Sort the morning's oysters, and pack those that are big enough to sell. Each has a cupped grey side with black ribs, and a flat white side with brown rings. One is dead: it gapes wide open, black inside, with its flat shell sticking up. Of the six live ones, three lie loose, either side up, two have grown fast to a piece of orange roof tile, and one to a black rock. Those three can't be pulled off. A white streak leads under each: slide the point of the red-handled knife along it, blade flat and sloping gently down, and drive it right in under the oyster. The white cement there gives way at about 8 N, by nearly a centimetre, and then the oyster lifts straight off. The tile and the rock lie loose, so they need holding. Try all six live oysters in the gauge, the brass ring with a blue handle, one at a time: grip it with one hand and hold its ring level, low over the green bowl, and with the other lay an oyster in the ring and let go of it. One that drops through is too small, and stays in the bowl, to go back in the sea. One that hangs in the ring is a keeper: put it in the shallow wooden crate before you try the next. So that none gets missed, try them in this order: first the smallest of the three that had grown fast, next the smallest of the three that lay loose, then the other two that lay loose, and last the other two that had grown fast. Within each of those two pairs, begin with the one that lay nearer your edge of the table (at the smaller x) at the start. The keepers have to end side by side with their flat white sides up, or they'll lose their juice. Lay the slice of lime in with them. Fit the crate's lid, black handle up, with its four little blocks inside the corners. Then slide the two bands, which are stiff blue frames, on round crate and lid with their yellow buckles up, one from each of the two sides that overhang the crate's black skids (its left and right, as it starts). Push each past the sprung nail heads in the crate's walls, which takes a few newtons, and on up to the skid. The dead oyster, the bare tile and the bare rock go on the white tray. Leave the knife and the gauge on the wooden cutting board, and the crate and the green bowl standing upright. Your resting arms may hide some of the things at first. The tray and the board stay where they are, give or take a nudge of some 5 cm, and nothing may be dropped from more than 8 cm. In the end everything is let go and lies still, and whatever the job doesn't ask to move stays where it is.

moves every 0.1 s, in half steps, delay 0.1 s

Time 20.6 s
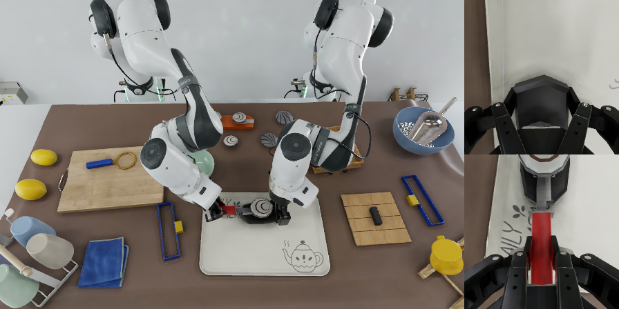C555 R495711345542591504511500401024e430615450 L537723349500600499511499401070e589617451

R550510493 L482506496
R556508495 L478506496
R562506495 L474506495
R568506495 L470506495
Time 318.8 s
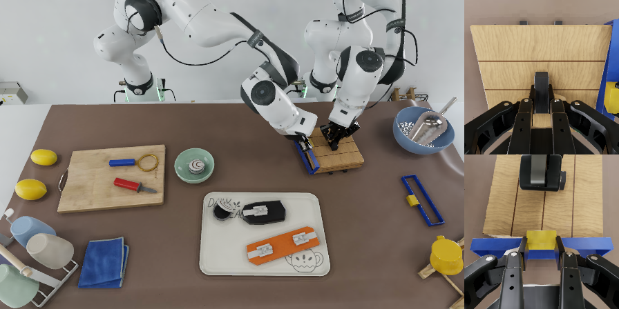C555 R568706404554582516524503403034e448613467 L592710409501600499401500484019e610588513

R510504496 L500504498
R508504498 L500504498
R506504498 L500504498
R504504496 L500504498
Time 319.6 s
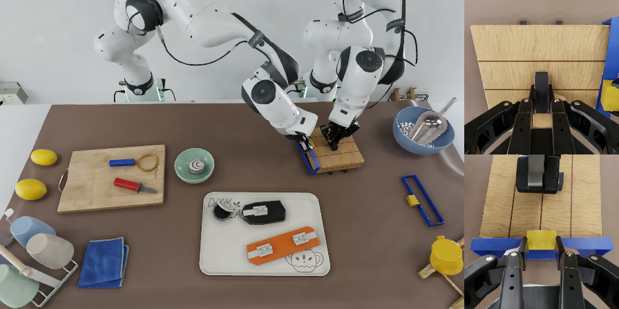C555 R569706404555582514522502403034e449613467 L592710409501600499401500484019e610588513

R504498498 L500504498
R504498498 L500504498
R506496500 L500504498
R506496500 L500504498
R504496500 L500504498
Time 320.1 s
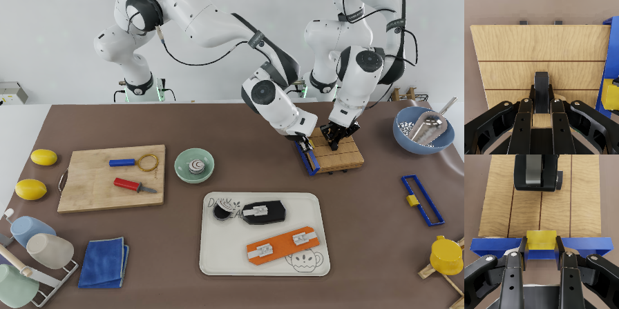C555 R569706404555582514522502403034e449613467 L592710409501600499401500484019e610588513

L500504498
L500504498
L500504498
L500504498
R500502506 L500504498
R500504512 L500504498
R500504514 L500504498
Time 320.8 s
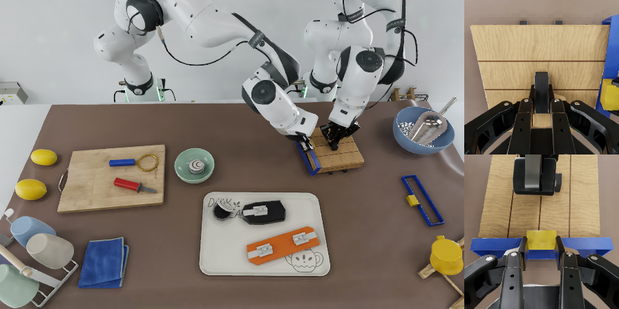C555 R570706404555582514522502402034e449614467 L592710409501600499401500484019e610588513

R498506516 L500504498
R496508514 L500504498
R496512512 L500504498
R496514512 L500504498
R496512512 L500504498
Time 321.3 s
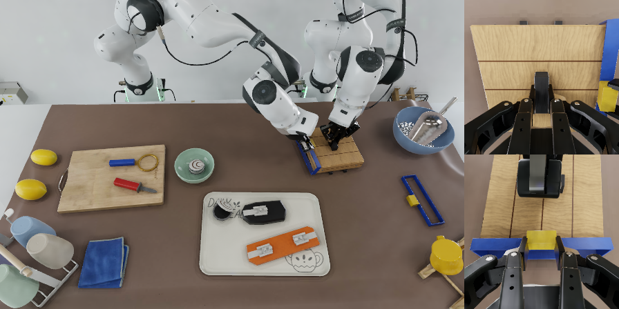C555 R570707405555582515522503403034e449614468 L592710409501600499401500484019e610588513

R496510512 L500504498
R494506510 L500504498
R492504510 L500504498
R492504510 L500504498
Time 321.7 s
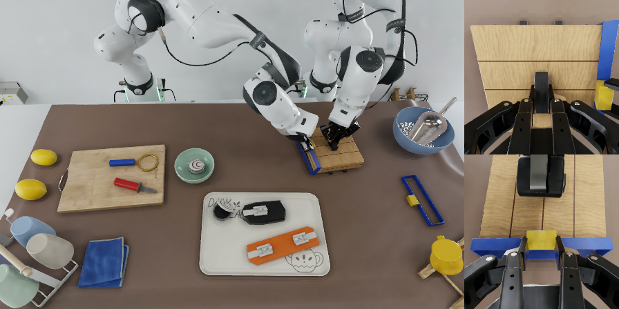C555 R570708405555582515522503402034e450614468 L592710409501600499401500484019e610588513

R492504510 L500504498
R492504510 L500504498
R492504510 L500504498
R490502510 L500504498
R490502510 L500504498
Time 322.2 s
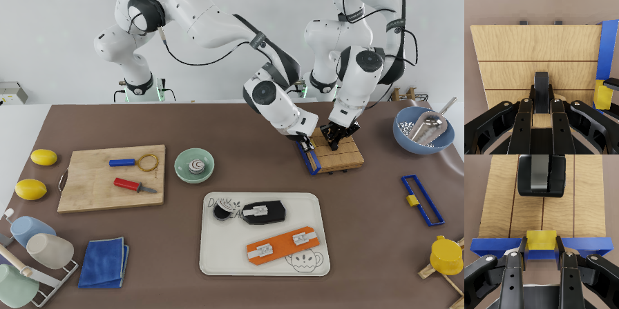C555 R571708405556582514522501402034e450614468 L592710409501600499401500484019e610588513

R492502508 L500504498
R494504508504498486490 L500504498
R496506506509498474490 L500504498
R496508506509496462490 L500504498
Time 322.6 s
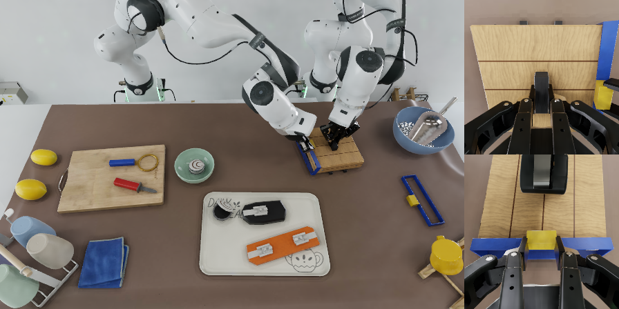C555 R570708405559580514522501402034e449613467 L592710409501600499401500484019e610588513

R498510504509494458490 L500504498
R504508506507498466490 L500504498
R508506508505502476490 L500504498
R518506510502508486490 L500504498
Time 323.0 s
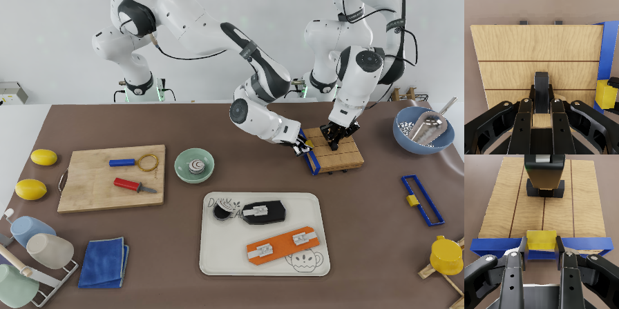C555 R569709405575564517522500402034e444613463 L592710409501600499401500484019e610588513

R524504513502512492490 L500504498
R526502513500512496490 L500504498
R524502513500510498490 L500504498
R520502512500506498490 L500504498
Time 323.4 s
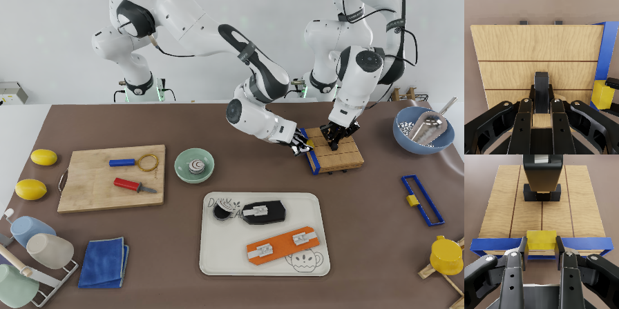C555 R571709406577562513516500401034e443613462 L592710409501600499401500484019e610588513

R518502510 L500504498
R516502510 L500504498
R514502510 L500504498
R514502510 L500504498
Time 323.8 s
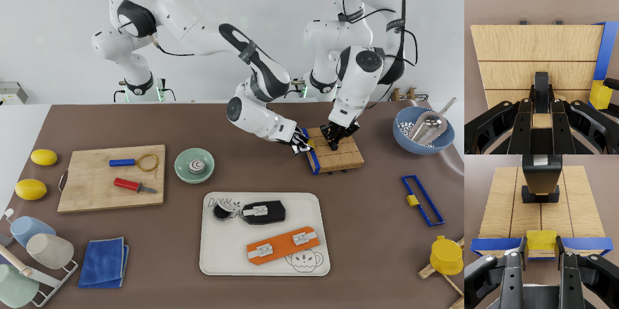C555 R571709406578562511513500401034e443613462 L592710409501600499401500484019e610588513

R514502510 L500504498
R514502510 L500504498
R514502510 L500504498
R518500502500492496490 L498504496
R520498496500488490490 L496504496
R526498493500486486490 L494504496
R532496491502484484490 L492504496
R542498491502486484490 L488504496
R552498493502490484490 L486504496
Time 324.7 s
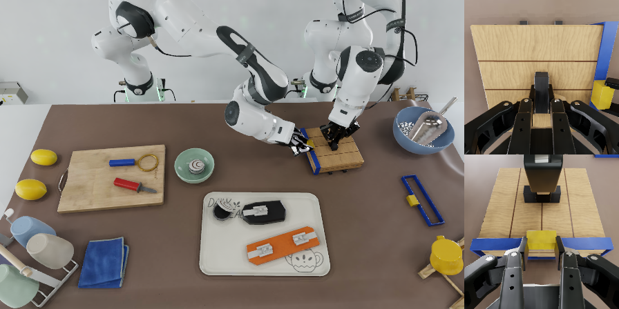C555 R571709406579559514518500402034e442613461 L592710409501600499401500484019e610588513

R558496497502496488490 L484504496
R562496499502500492490 L482504496
R564496501 L482504496
R568496501500502496490 L482504496
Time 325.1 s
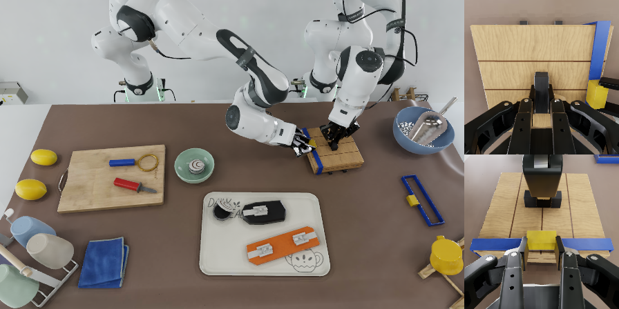C555 R573709406581557515519500402034e443615460 L592710409501600499401500484019e610588513

R562496501 L482504496
R558496501500502500490 L482504496
R556496501502502504490 L482504496
R556496501502502506490 L482504496
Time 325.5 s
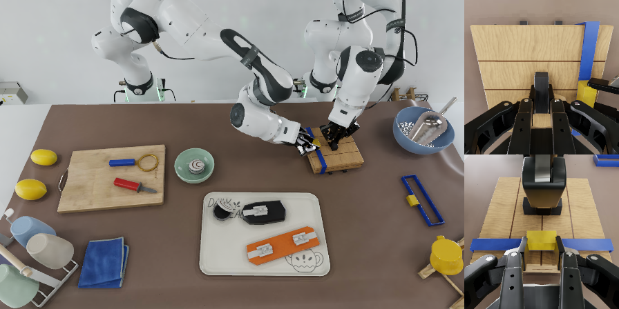C555 R576708407581557514517500401034e445616460 L592710409501600499401500484019e610588513

R556496501500500508490 L482504496
R556494503500500508490 L482504496
R548496501 L484504496
R542496499 L484504496
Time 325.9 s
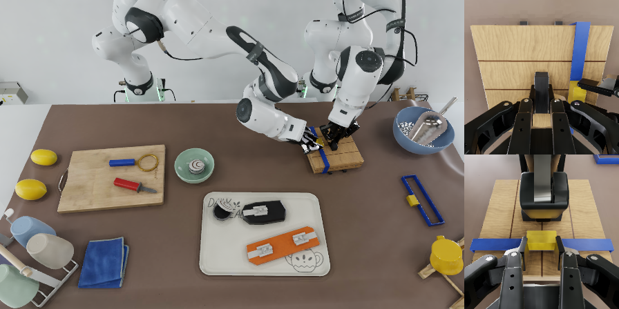C555 R580708407578561512515500401034e447617462 L592710409501600499401501484019e610588513

R536496499 L484504496
R534496499 L484504496
R534496499 L484504496
R534496499 L484504496
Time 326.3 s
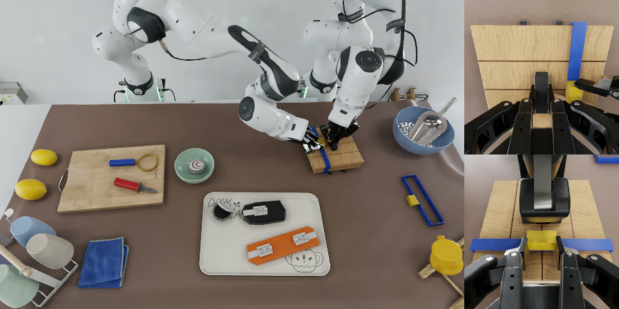C555 R580708407578561512515500401034e448617462 L592710409501600499401501484019e610588513

R530496499 L484504496
R524494497 L484504496
R520494496 L484504496
R520494496 L484504496
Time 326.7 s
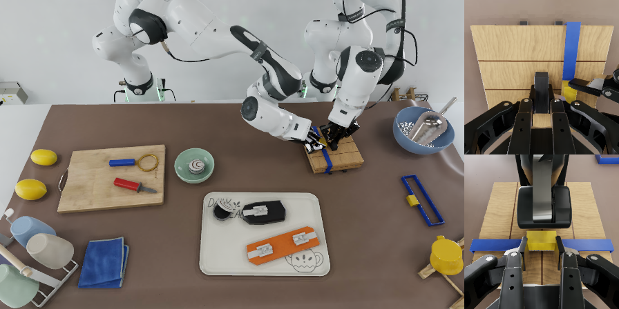C555 R582708408578562512515500401034e449618462 L592710409501600499401501484019e610588513

R516498496 L490504496
R514500498 L496502498
R512502498 L498502498
R510504498 L500502498500500500490
R508506498 L500502498500500500518
R506508498 L500502498500500500518
R506508498 L500502498500500500518
R506508498 L500500498500500500510
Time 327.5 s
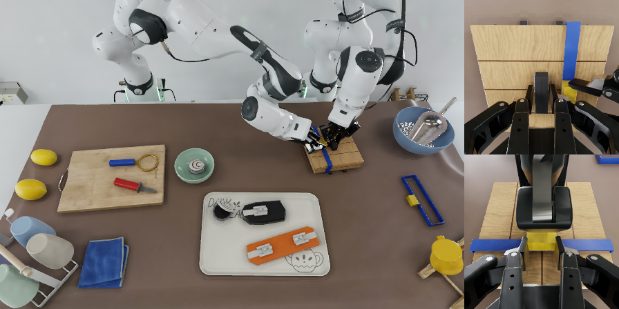C555 R582708408578562512515500401034e449618462 L592711409501600500401501484032e610588513

R506508500 L492496498
R506508498 L492494498
R506508498 L492468496498498502500
R506508498 L494446496496496500500
R506508498 L508426490496482500500
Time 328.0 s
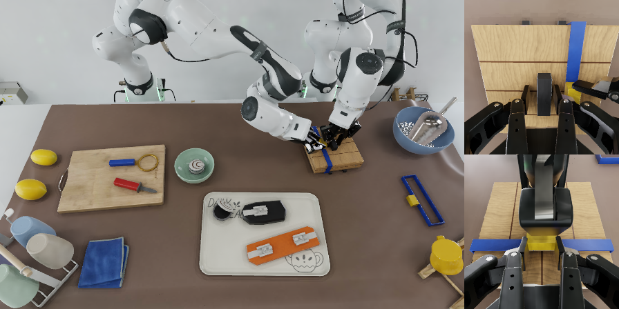C555 R582708408578562512515500401034e449618462 L593711409501600500401501484037e610588512

R506508498 L522412486492468500500
R506508500 L559418475490454498519
R506508498 L597436472492444496519
R506508498 L637460465494436494518
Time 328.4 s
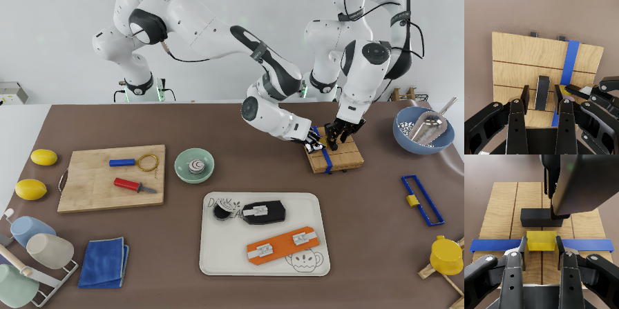C555 R582708408578562512515500401034e449618462 L594702405501600496405499468044e610588515

R506508498 L659474457494432492505
R506508498 L661486442494432490500
R506508498 L654498425494432490500
R506508498 L634508413489434470500
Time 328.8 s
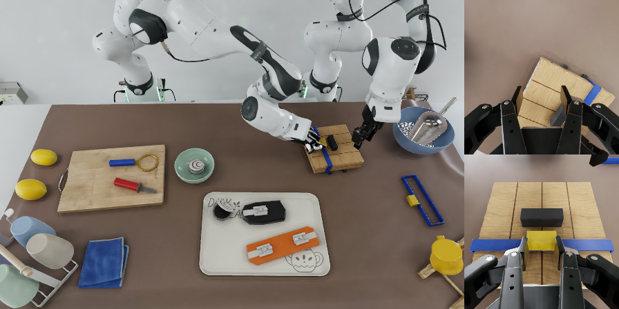C555 R582708408578562512515500401034e449618462 L614698398504600492421498438056e610588514

R506508498 L620516409485434452500
R506508498 L602520402483436438500
R506508498 L588520398481436434500
R506508498 L588520390482438432500
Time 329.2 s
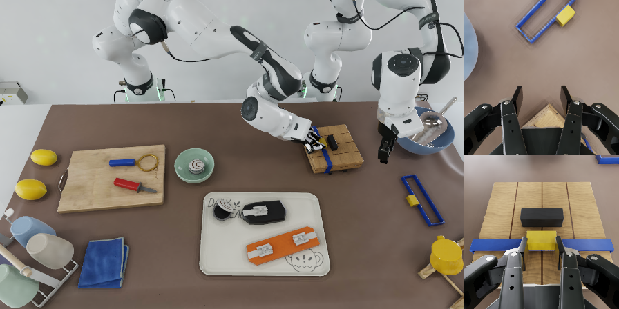C555 R582708408578562512515500401034e449618462 L631700383535593488451507413056e608589498

R506508498 L597522386482436432500
R506508498 L603520384484436432500
R506508498 L601518384483438434500
R506508498 L590514394485444438500
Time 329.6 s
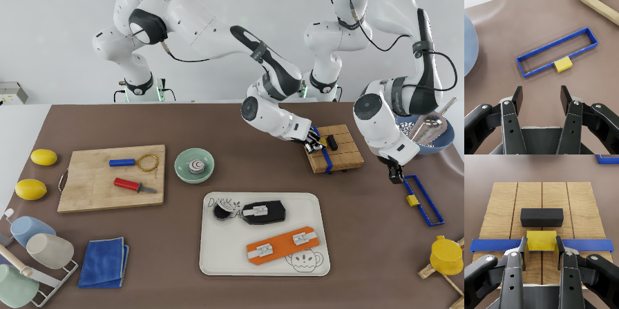C555 R582708408578562512515500401034e449618462 L639704370562578494480509402056e605595479

R506508498 L582508404487450444500
R506508498 L574500422489458452500
R506508498 L569490436491466458500
R506508498 L561482453495474468500
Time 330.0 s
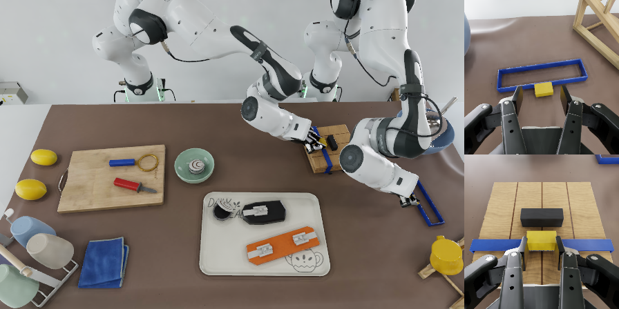C555 R582708408578562512515500401034e449618462 L647710356580559507507503400056e601609456

R506508498 L553476467497480474500e499554450
R506508498 L544472481498486480500
R506508498 L540470493498490486500
R506508498 L534474501500494490500
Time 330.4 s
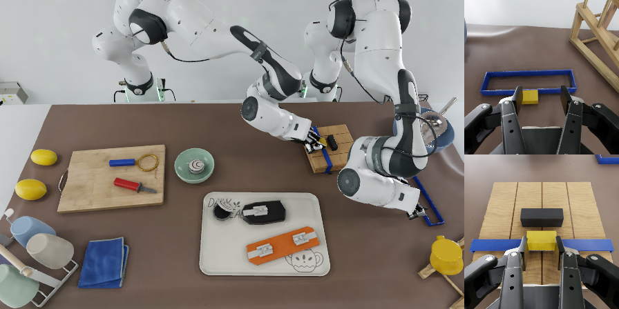C555 R582708408578562512515500401034e449618462 L649710352584553511513501401056e599616449

R506508498 L534474507502494492500
R506508498 L534474509502494492500
R506508498 L534476509502494492500
R506508498 L528482505502496494500
